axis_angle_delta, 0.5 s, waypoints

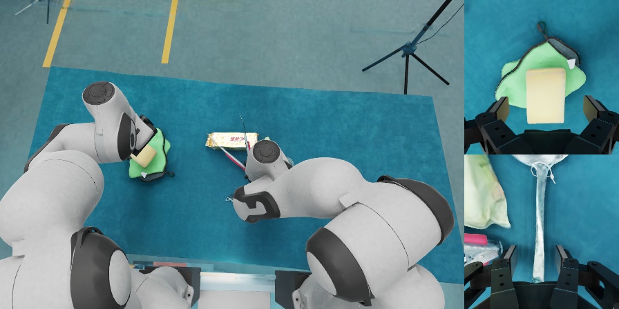R 356 -35 21, 0 0 -100, -85 -53 0, 44. L 429 346 158, 0 0 -100, -83 55 0, 85. Camera 80 53 1109, 33 0 -94, 4 -100 1

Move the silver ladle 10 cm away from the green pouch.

right position: -0.3 -0.1 0.2; rotation: -0.53 0.84 0.09 0.1
left position: -0.1 -0.1 -0.4; rotation: 0.66 0.65 -0.38 0.3; gripper: 8.5
